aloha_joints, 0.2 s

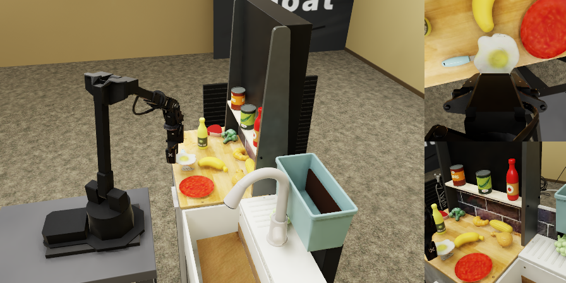R joints 53 10 26 2 57 66, 171 227 50, -2 -2 -100, -21 -98 2, 49. Camera 126 -692 661, 15 84 -53, 98 -18 -1
[0.925, 0.171, 0.461, 0.027, 0.987, 1.144, 0.87]

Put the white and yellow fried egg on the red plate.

[0.849, 0.099, 0.559, 0.018, 0.956, 1.086, 0.78]
